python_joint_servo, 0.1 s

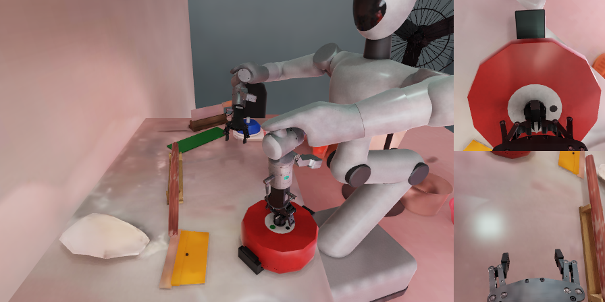R joints 44 63 -48 -105 21 21 57, 446 -150 148, 28 62 -74, 95 -6 31, 69. L joints -107 36 129 -72 -13 -43 -67, 461 263 106, -11 -5 -99, -38 93 0, 12. Camera 762 745 646, -25 -82 -51, -95 30 -1
right.servo_j([0.776, 1.104, -0.834, -1.824, 0.370, 0.365, 0.988])
right.gripper.move(0.069)
left.servo_j([-1.872, 0.635, 2.245, -1.250, -0.233, -0.751, -1.176])
left.gripper.move(0.012)

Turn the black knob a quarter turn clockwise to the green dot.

right.gripper.move(0.070)
left.servo_j([-1.870, 0.637, 2.246, -1.250, -0.232, -0.753, -1.175])
left.gripper.move(0.032)
